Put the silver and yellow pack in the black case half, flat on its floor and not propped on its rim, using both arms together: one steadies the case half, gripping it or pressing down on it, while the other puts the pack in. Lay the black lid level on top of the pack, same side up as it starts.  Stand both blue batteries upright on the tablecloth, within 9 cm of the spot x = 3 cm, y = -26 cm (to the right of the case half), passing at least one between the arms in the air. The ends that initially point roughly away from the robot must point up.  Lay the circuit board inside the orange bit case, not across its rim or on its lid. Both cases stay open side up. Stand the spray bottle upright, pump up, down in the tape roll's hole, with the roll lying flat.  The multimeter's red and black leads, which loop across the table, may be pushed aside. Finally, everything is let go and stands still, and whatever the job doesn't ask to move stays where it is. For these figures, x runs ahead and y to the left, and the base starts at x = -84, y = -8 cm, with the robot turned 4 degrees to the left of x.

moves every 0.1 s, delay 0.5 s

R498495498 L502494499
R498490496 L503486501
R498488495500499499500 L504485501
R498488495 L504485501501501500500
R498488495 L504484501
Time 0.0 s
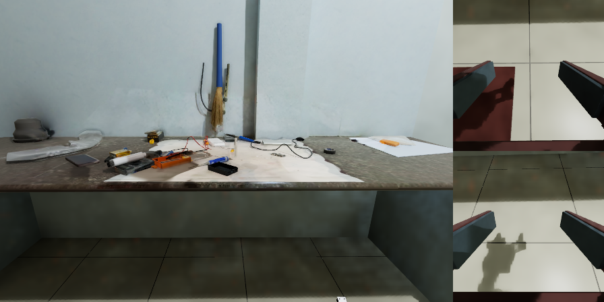C516 R596699407497565576600503501078e604661259 L399716386499569572600502500078e396663240 E500515

R498489495 L504484501
R498489495500499500500 L504484501500501500500
R498488495 L504484501
R500492497 L502489501
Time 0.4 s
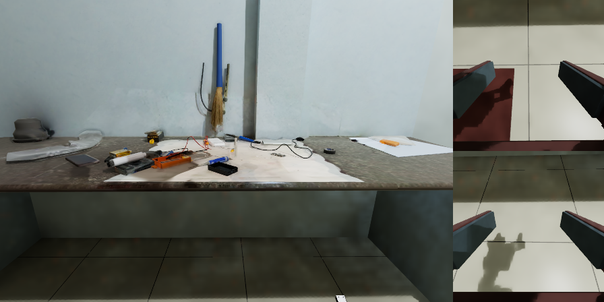C516 R593694405497565576600502502078e603661258 L401711386499569572600502500078e396663240 E500515

R500492497 L502489501
R498490496 L503486501500501500500
R497488496501499499500 L504484501
R498488495 L504484501
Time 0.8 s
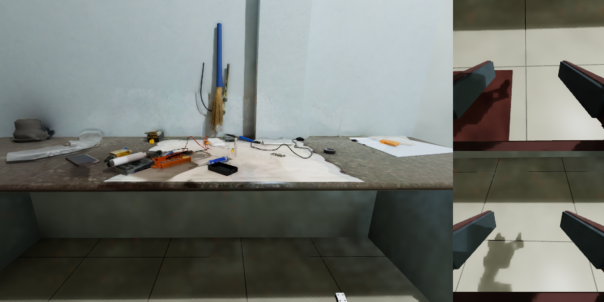C516 R591689403496565575600503504078e603661258 L403706384500570572600501498078e396663240 E500515

R499489495 L504484501
R498489495500499500500 L504484501501501500500
R497488495 L504484501
R497488495 L503484501
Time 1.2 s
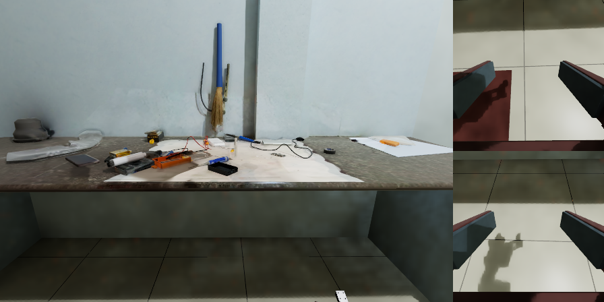C516 R590686401496565576600502504078e603661257 L405702384501570571600501497078e396663240 E500515

R500492497 L502489501
R500492497 L502489501501501500500
R498489496500499499500 L503486501
R497488495 L504484501
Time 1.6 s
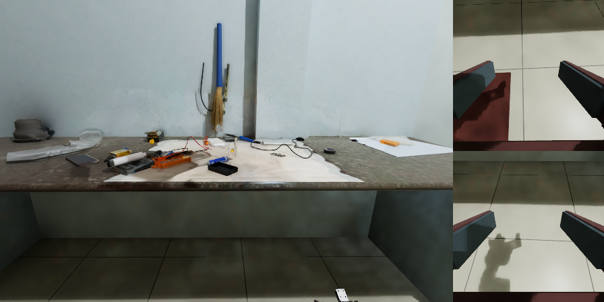C516 R588681399494566575600503506078e602661257 L407697383502570571600502496078e396663241 E500515

R498488495 L504484501500501500500
R498488496 L504484501
R497488496500499500500 L504484501
R497488495 L504484500
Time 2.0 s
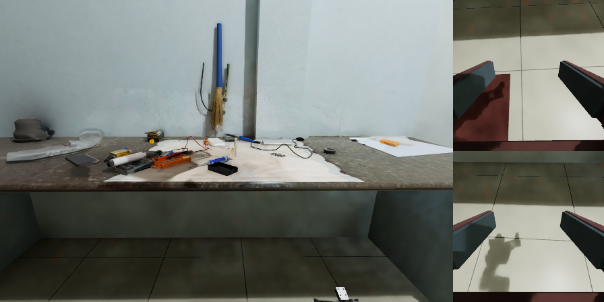C516 R587678397494566575600502506078e602661257 L409692382502570571600502495078e397663242 E500515

R498488495 L504484500501501499500
R500493497 L502489502
R500492498 L501489501
R498489496500499499500 L503486500
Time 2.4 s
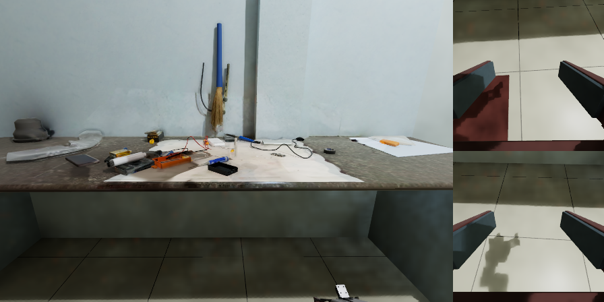C516 R585673395493566575600502507078e601661258 L411687382503570571600502494078e397663244 E500515

R497488495 L504484501500501500500
R498488495 L504484501
R498488496 L504483501
R497488496 L504484501
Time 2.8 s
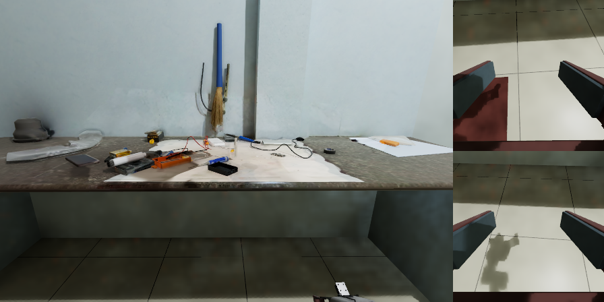C516 R583669393493566574600502508078e601661259 L412682381504570571600501493078e397663246 E500515

R497487495500499500500 L504483500501501500500
R497488495 L504483500
R500492497 L502488501
R500492496 L502488501
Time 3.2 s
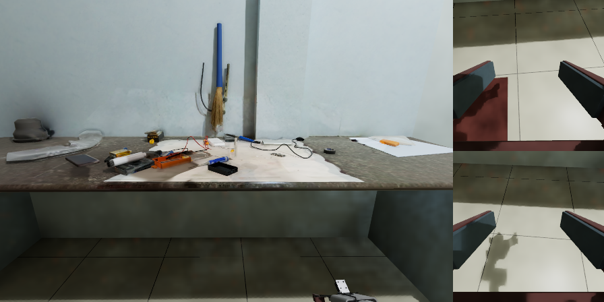C516 R581664391492566574600502509078e601660260 L414677381505571571600501492078e398662248 E500515

R498489495 L503485500500501500500
R497487495500499499500 L504483500
R497487495 L503482500
R498487495 L504483500
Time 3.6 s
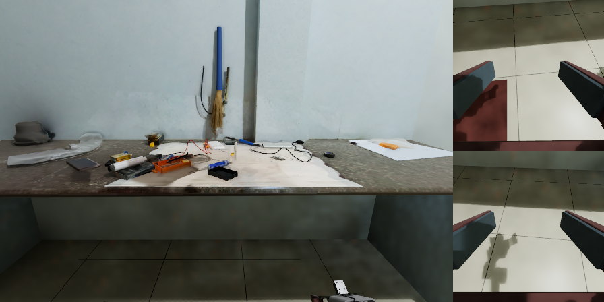C516 R582663388492566574600502509078e602659257 L419674380506570571600501491078e401661248 E500515

R498487495500499500500 L504484500501501500500
R497488495 L504484500
R498488495 L503483500
R499492496 L502488501
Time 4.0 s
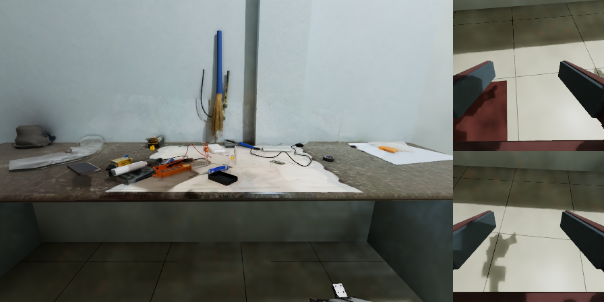C516 R578664386491567574599502510078e599659255 L419675380507570571599501489078e399661248 E500515

R500491497 L502488500500501500500
R499489497500499499500 L503485500
R498487496 L502482501
R499487496 L503483500
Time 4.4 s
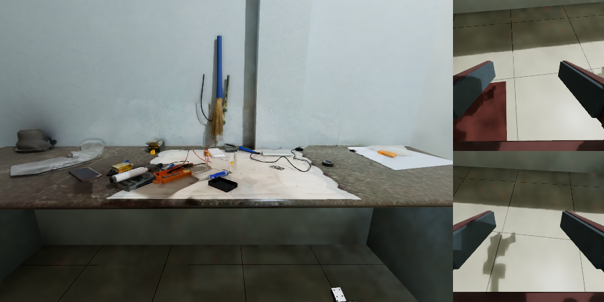C515 R576661387489567574599502513078e601655257 L420671380506570571599501490078e401657248 E500515

R498487496 L504483500500501500500
R498487496500499500500 L504483500
R498487495 L503483501
R499486496 L503483500501501499500
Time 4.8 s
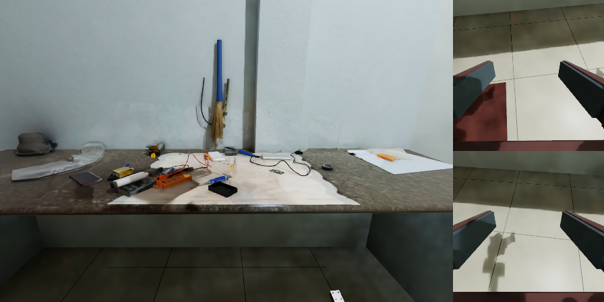C516 R577668383489567573599501513078e602662252 L424677378508570571599501488078e404663245 E500515

R500492498 L501488501
R500491497500499499464 L501488500
R500489497500499499464 L502485501
R500486497500500500473 L502483501
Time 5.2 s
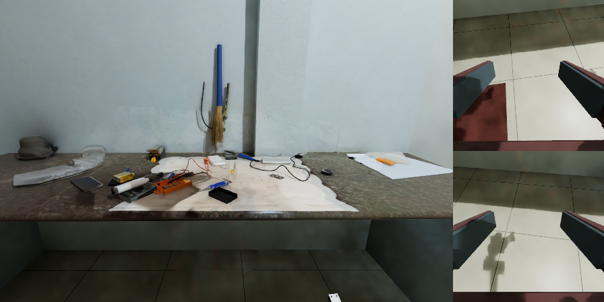C515 R572666383488567573599502514078e599659252 L423675378508570571599501487078e401660245 E500515

R499486497500500500492 L502483501500501500500
R499487497 L502482501
R500487497500499499500 L502482501
R499486497 L503483500
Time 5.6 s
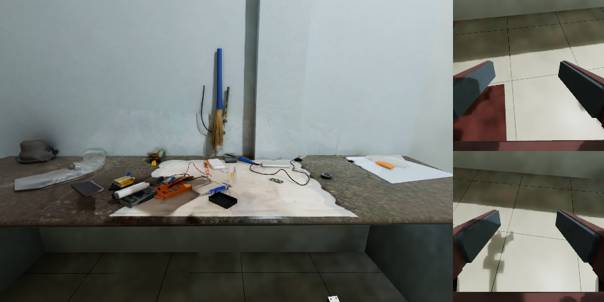C516 R571669385488567573599501515051e598661253 L424678381510570571599501486078e400662248 E500515

R499486497 L502483500501501500500
R501491498 L501488501
R501491498 L500488501
R500489499500499500500 L500485501
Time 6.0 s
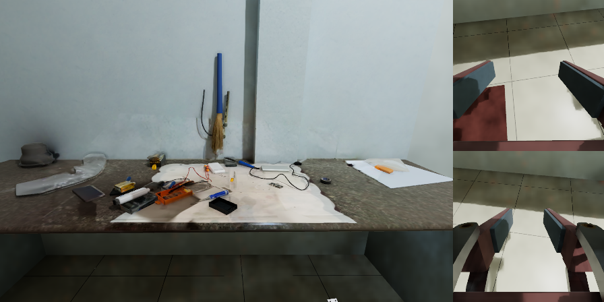C516 R571670380487568573599501516041e600661249 L426677377510570570599501485078e402662244 E500515

R500486498 L501483501500501500500
R501486498 L501483501
R501486498 L501482502
R501486498500499499500 L501482502
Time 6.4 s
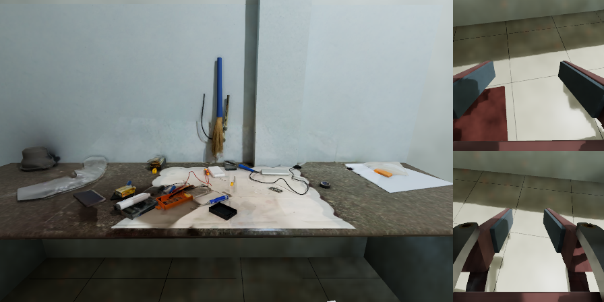C515 R572671379488568573599501516041e600661247 L429678378511570570599501483078e403662245 E500515

R500486498 L501482501500501500500
R501486499 L501482501
R501491499 L500488502
R501491499500499500500 L499489502
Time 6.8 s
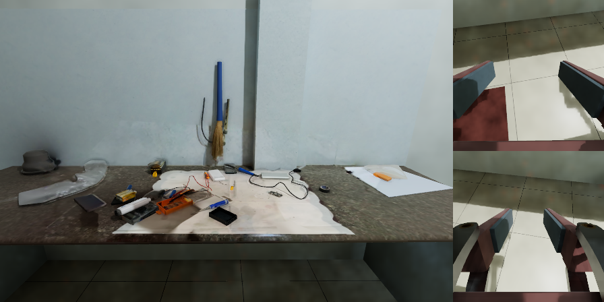C515 R568668379486568572598502517041e598658247 L427675377512570570598501483078e400659244 E500515

R502488499 L500485501501501500500
R503485500 L500482501
R502486499 L500483501
R501486499500499499500 L500483501
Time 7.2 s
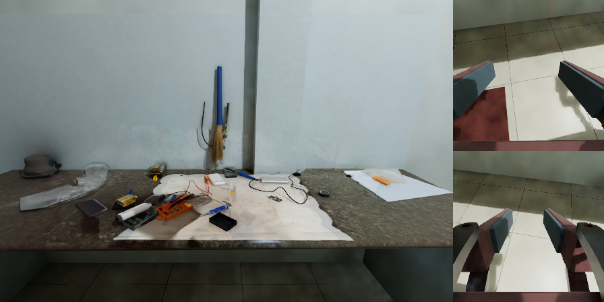C516 R569674378486568572598501519041e600663247 L429680376512571570598500482078e402663244 E500515

R501486499 L500484501500501500500
R502485500 L500484501
R502485500 L500483501
R502491500 L500489501
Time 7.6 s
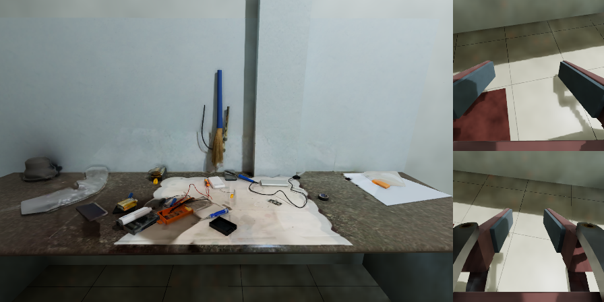C516 R568670373485568572598501519041e599660241 L429677372513570570598501480078e400660240 E500515

R501491500500499500500 L499489501
R501488499 L499486501500501500500
R502485500 L499483501
R502486500500499500500 L499483501
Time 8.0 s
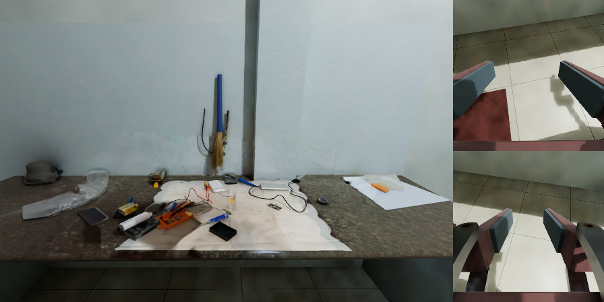C516 R573672377485568572598501520041e604661246 L434678376514570570598501479078e404662244 E500515

R501486500 L500483501500501500500
R502486500 L500483501
R501485500500499499500 L499483501
R501485500 L499484501501501500500
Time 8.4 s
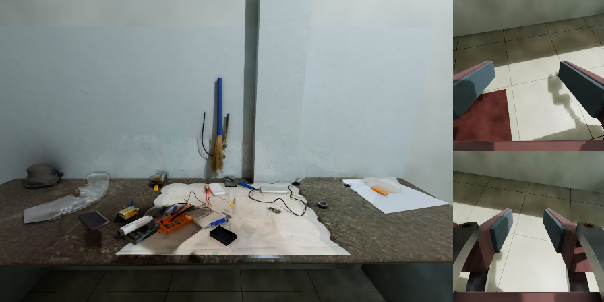C515 R569672378483568571598501522041e603661247 L431679375514571569598501479078e401661243 E500515

R502490500 L499489502e491490502
R501491499 L499490501
R501488500 L499486501
R501485500499499500500 L499483500500501500500
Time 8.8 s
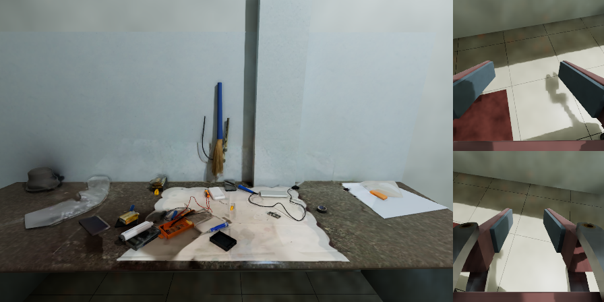C516 R569672378482568571597501524041e603660246 L431678375515571569598500478078e400661243 E500515

R501485500 L500484500
R502485500 L500484501
R501486500 L500484501
R501485500500499500500 L500484501500501500500
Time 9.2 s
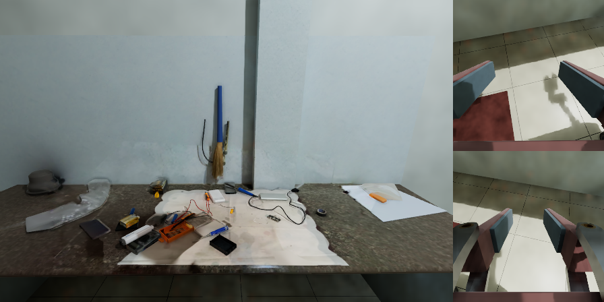C516 R569674378484568571598500522041e601661247 L430679378517570569597501476078e395662247 E500515

R501485500 L499484501
R502490500 L499489501
R502491500 L500489501
R501488500500499499500 L499486500500501500500
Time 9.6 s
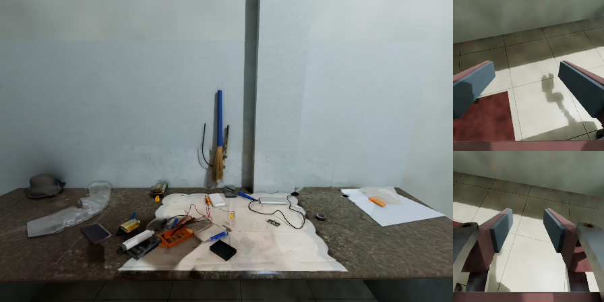C516 R568675378482569570597501525041e603662248 L429680376516571569597501477078e395662245 E500515

R501485500 L499483500e492482501
R502485500 L500483501
R501486500 L500484501500501500500
R501486500500499500500 L500484501
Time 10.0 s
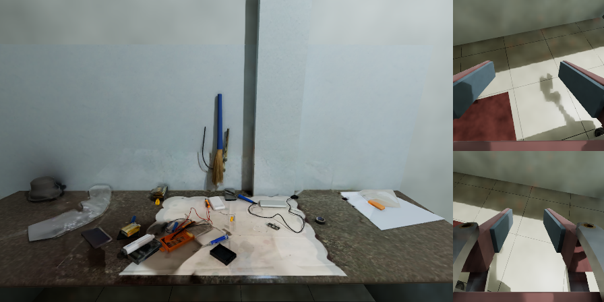C515 R569675378481569570597501525041e605660247 L431679377517571569597501475078e395660246 E500515

R501485500 L499484501
R502486500 L499484501500501500500
R501491500 L499489501
R501490499500499500500 L499489501
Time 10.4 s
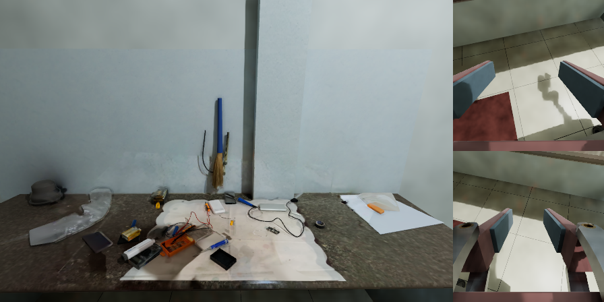C516 R574674380480569569596501527041e610659249 L435678377518571568597500474078e398659246 E500515

R501487500 L500486500
R502486500 L500484500500501500500
R501486500500499499500 L500485500e493483501
R502486500 L499484501
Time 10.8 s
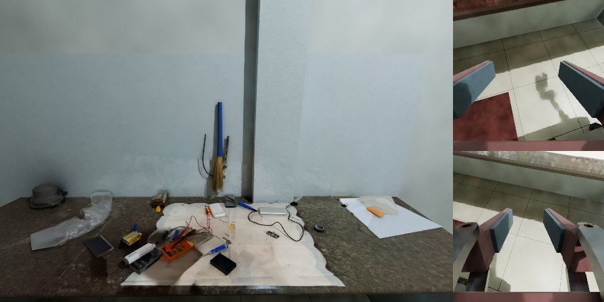C516 R569677376480569569596501527041e605662245 L430681375519571568596501473078e392662245 E500515

R502485500 L500484500500501500500
R501485500 L500484500
R501485500500499500500 L499484501
R501491500 L500490501
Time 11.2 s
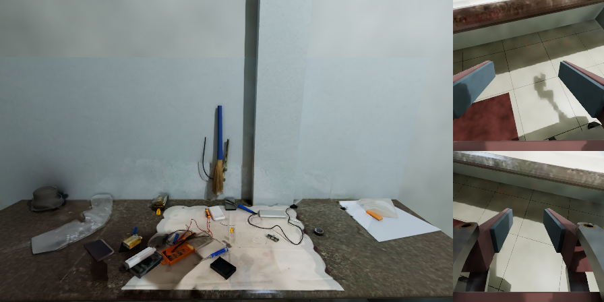C515 R568675375481570569596500526041e602659244 L430679377521571567595500470078e386659248 E500515

R502491500 L500490500500501500500
R501488500 L500487500e490484501
R501485500500499500500 L500484501e491483501
R502485499 L500484501501501500500
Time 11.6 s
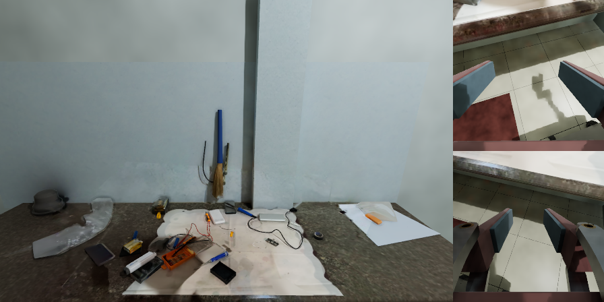C516 R568677378479570568596501529041e605661248 L430680377521571567596500471078e387661248 E500515

R502486500 L500484500
R501486500500499499500 L499485500500501500500
R501486500 L499484500
R502486500 L499484501
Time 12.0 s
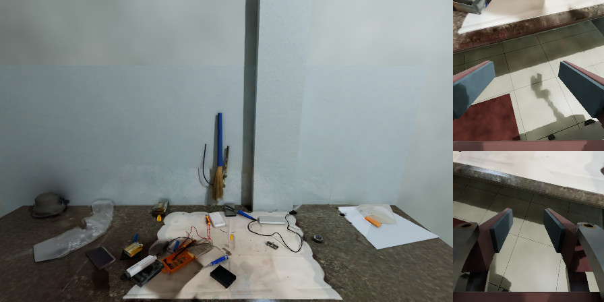C516 R568682376478570568595501531041e606666246 L430685375521571567595500470078e385665246 E500515

R501490499 L500489501
R501490500500499500500 L500489501500501500500
R501488500 L500487500e489484504
R502486500 L499484500e490482503
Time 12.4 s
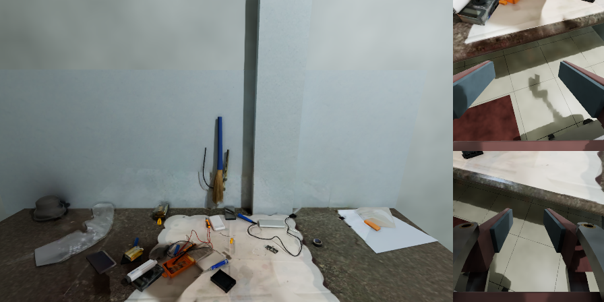C516 R568679377478570568595500531041e605662246 L430681377523571567595500468078e382661249 E500515

R502485500 L499484500
R501485500499499499500 L500484501500501500500
R501486500 L500485501
R502485500 L500484501
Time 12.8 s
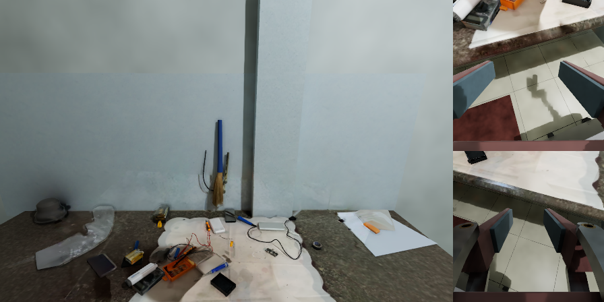C516 R571678376476570567594500533041e610660246 L432680375523571566595500468078e385659247 E500515

R501486500 L500484500500501500500
R501491500 L500489500
R501496500 L499496501
hold
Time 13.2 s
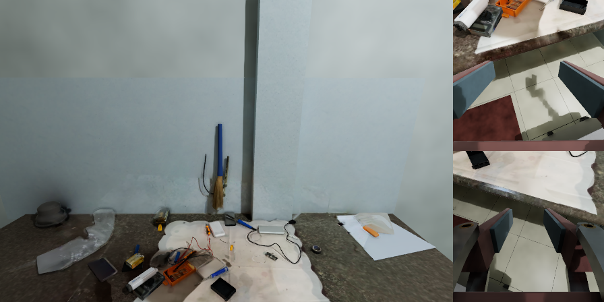C516 R571678379476571567594500534041e611660249 L433680377523571566595500467078e383658249 E500515

hold
hold
hold
E500704
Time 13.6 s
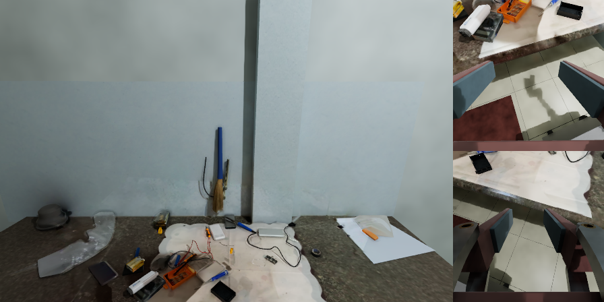C516 R568678374476571567594500533041e607660244 L429680373524571566594500466078e376657246 E500515

E500704
E500657
E500587
E500523
hold
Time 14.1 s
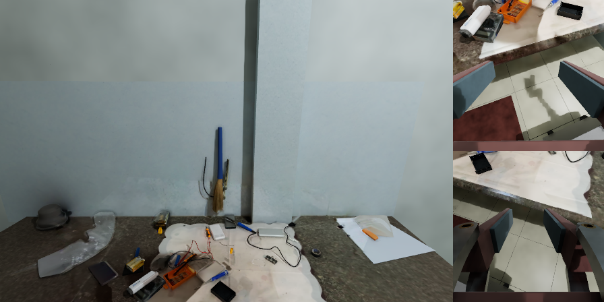C516 R568678374476571567594500533041e607660244 L429679373524571566594500466078e376657247 E500525

hold
B505501501
B509502501
B514504500
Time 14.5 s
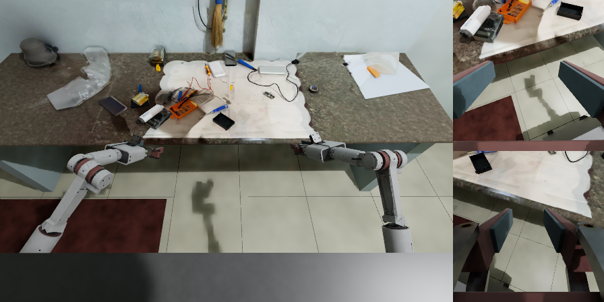C557 R571667368476571567594500533041e610649238 L432669366524571566594500466078e379646240 E500556

B518505500
B519505500
B519505500
B519505500
B519505500
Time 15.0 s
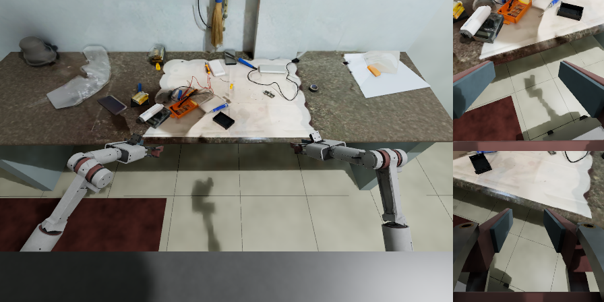C557 R571667368476571567594500533041e610649239 L432668367524571566594500466078e379646241 E500556

B519505500
B519506500
B519506500
B519506500
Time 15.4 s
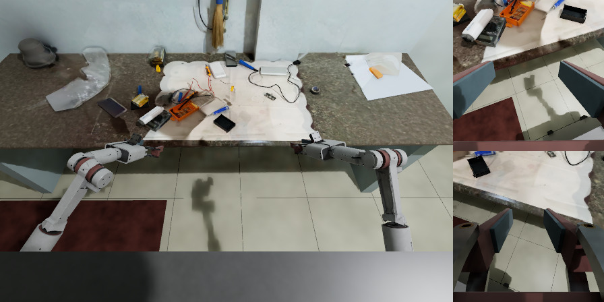C556 R568671376476571567594500534041e608653247 L430672375524571566594500466078e377650248 E500556

B519505500
B519505500
B519505500
B519505500
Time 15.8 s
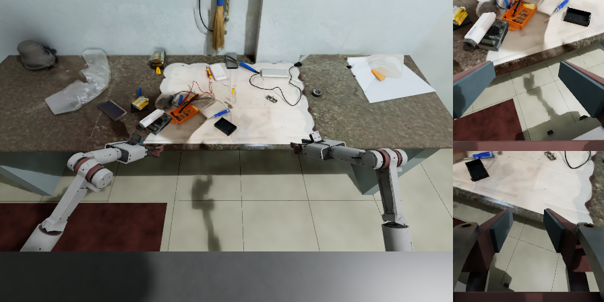C557 R568670374476571566594500534041e609652245 L429672371523571566594500467078e378649244 E500556

B519505500
B519505500
B519505500
B519506500
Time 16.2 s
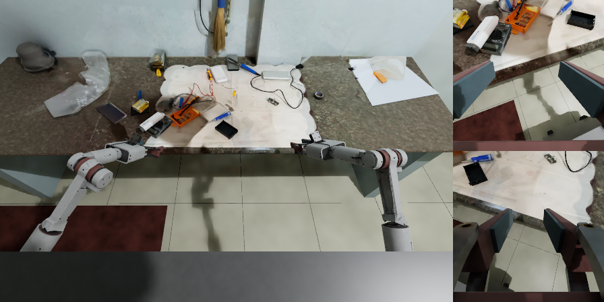C556 R566670373476571566594500534041e607651244 L428671371523571566594500466078e376649244 E500556

B519506500
B519506500
B519505500
B519505500
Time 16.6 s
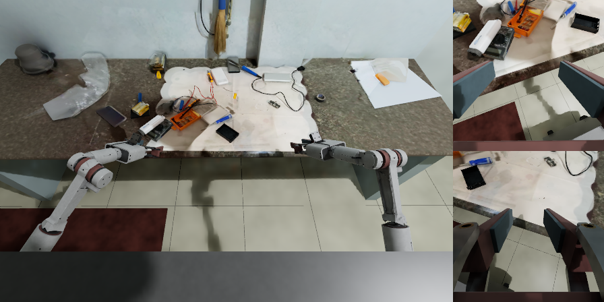C556 R568670373476571566594500534041e608651243 L429671370524571566594500466078e377648244 E500556

B519505500
B519505500
B519505500
B519505500
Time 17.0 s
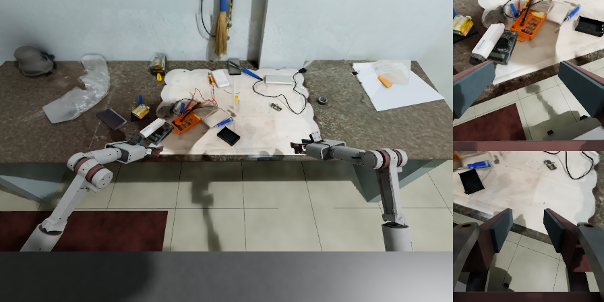C557 R568670371477571567594500533041e607652241 L430671371524571566594500465078e376649244 E500556

B519505500
B519506500
B519506500
B519506500
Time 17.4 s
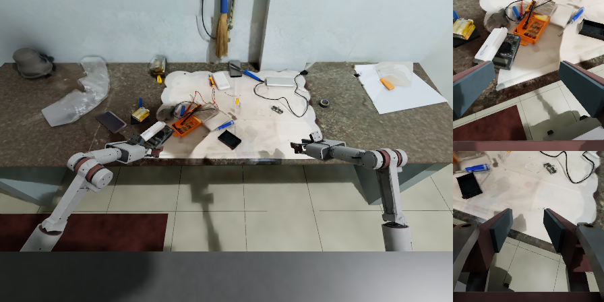C556 R569669375476571566594500534041e609651246 L430671373524571566594500466078e378648246 E500556

B519505500
B519505500
B519505500
B519505500
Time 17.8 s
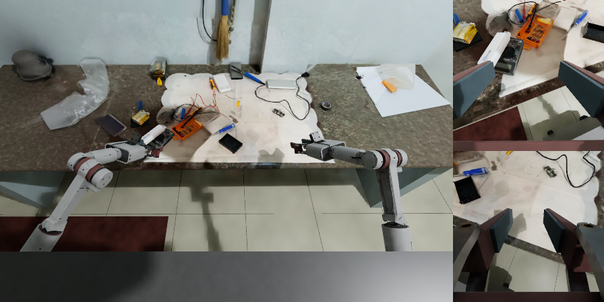C556 R568668374476571567594500534041e608649245 L429669372524571566594500466078e377646246 E500556

B519505500
B519505500
B519506500
B519506500
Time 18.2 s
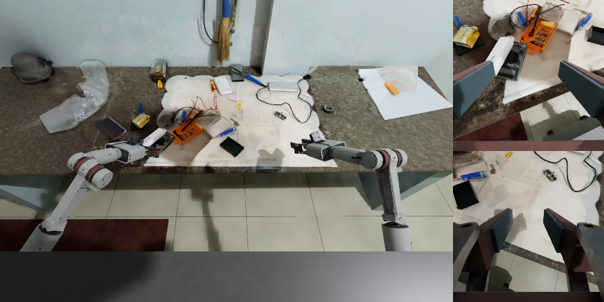C556 R571669373476571567594500534041e610650244 L432670371524571566594500466078e379647245 E500556

B519506500
B519505500
B519505500
B519505500
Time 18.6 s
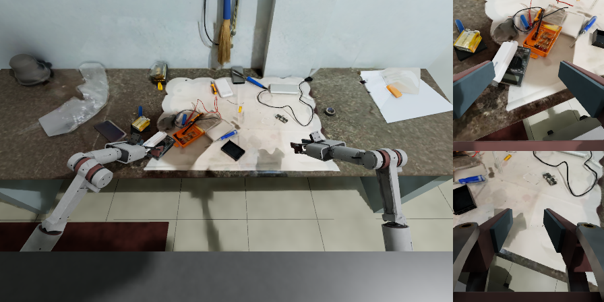C556 R573670373477571567594500533041e611651243 L434671372524571566594500465078e380648246 E500556

B519505500
B519505500
B519505500
B519505500
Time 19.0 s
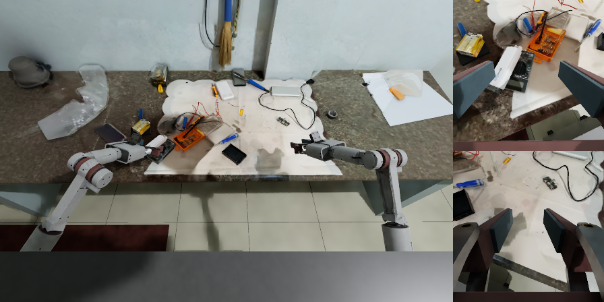C556 R571671375476571567594500533041e610652245 L432672374524571566594500466078e379649247 E500556

B519506500
B519506500
B519506500
B519505500
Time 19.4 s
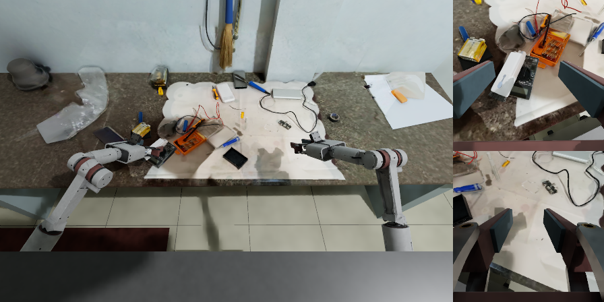C556 R568671373476571567594500534041e608652244 L430672371524571566594500466078e377649245 E500556

B519505500
B519505500
B519505500
B519505500
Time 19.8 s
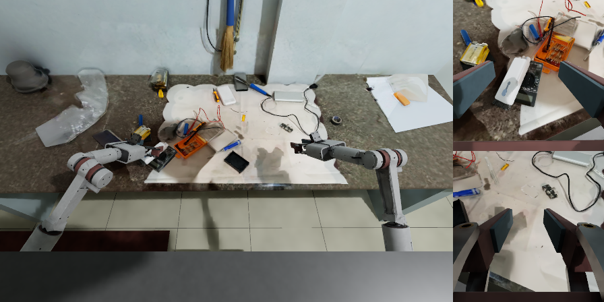C556 R570670375476571566594500534041e611652246 L432671373524571566594500466078e380649246 E500556

B519505500
B519506500
B519506500
B519506500
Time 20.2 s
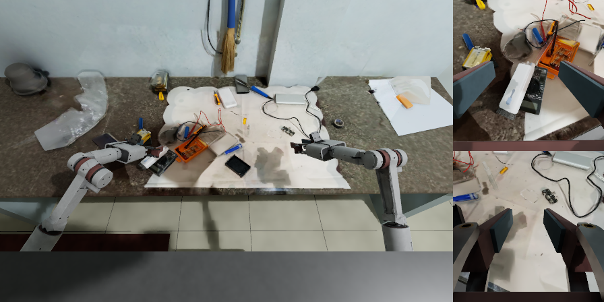C556 R568670374476571566594500534041e608652245 L429672372524571566594500466078e377649246 E500556

B519505500
B519505500
B519505500
B519505500
